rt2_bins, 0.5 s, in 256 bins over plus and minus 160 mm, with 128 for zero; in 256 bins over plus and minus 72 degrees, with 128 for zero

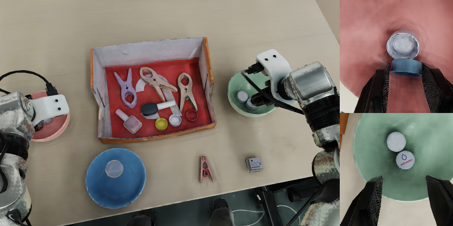R 363 -249 84, 31 13 -94, 33 -94 -2, 45. L 388 304 30, 28 16 -95, -92 -25 -32, 32. Camera 90 3 665, 41 -4 -91, -11 -99 0

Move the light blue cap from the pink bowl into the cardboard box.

0 127 128 127 128 128 128 117 128 128 128 128 128 128 255
